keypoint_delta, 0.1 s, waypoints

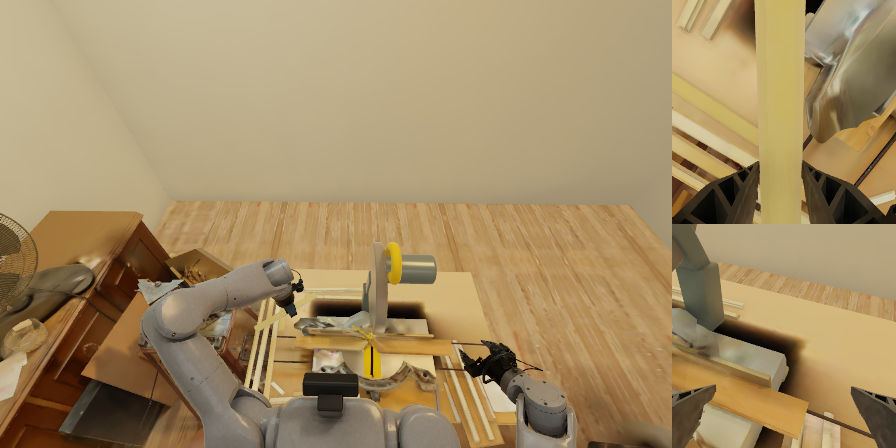R 403 940 316, -23 60 77, 95 -2 30, 78. L -198 1023 482, 1 100 5, 53 4 -85, 23. Camera 1239, -1 75 66, 100 2 0

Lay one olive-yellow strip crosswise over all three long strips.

L498490480491498522519500484
